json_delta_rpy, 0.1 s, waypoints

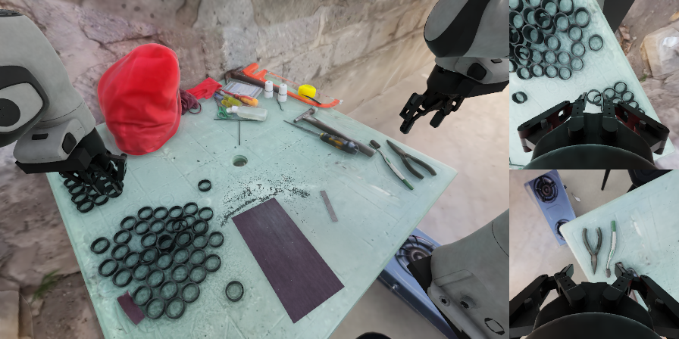R 322 -518 103, 0 0 -100, 0 100 0, 85. L 381 237 57, 1 0 -100, 17 99 1, 30. Camera -29 20 464, 66 -19 -73, -28 -96 0

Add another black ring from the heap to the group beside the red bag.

{"right": {"position": {"x": 0.5, "y": -0.2, "z": -0.5}, "rotation": {"roll": 0.1, "pitch": 0.2, "yaw": -0.3}, "grip": 0.99}, "left": {"position": {"x": 39.1, "y": 20.3, "z": -0.2}, "rotation": {"roll": 0.1, "pitch": 0.7, "yaw": 0.5}, "grip": 0.00}}
